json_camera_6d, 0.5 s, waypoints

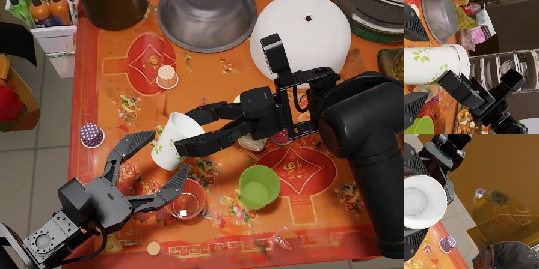R -40 3 682, -95 28 16, 0 -51 86, 73. L -56 28 689, 67 -59 44, 71 68 -18, 79. Camera 782, 0 -41 -91
{"right": {"position": [-0.040, 0.003, 0.682], "rotation": [-0.322, -0.811, -0.488, -0.004, -0.515, 0.857], "gripper": 0.073}, "left": {"position": [-0.056, 0.028, 0.689], "rotation": [0.192, -0.437, -0.879, 0.714, 0.677, -0.181], "gripper": 0.079}}

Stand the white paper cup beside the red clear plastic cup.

{"right": {"position": [-0.121, 0.062, 0.699], "rotation": [-0.576, -0.514, -0.636, -0.091, -0.733, 0.674], "gripper": 0.061}, "left": {"position": [-0.162, 0.037, 0.666], "rotation": [0.370, -0.432, -0.823, 0.463, 0.853, -0.240], "gripper": 0.075}}
